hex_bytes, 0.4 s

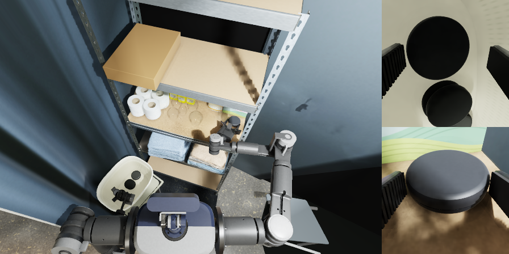R 308 1121 759, 47 38 80, 86 0 -51, 73. L -496 1630 425, -28 93 24, -70 -37 61, 72. Camera 1136, 2 84 54, 100 -3 0

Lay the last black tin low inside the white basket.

8298238217F37FE8101FB7FC84777C7FA7FA7FD016
